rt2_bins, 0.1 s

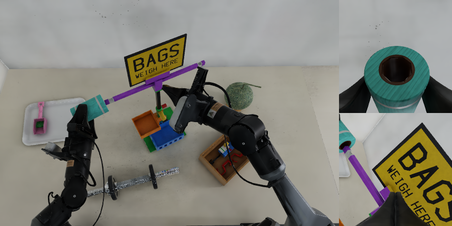R 332 -12 485, 64 72 -26, 67 -35 66, 0. L 313 219 390, 100 -2 3, -2 1 100, 54. Camera -2 -7 1046, 43 -1 -90, -2 -100 0

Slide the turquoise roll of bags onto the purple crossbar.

0 128 128 128 128 128 128 255 128 128 128 128 129 128 223
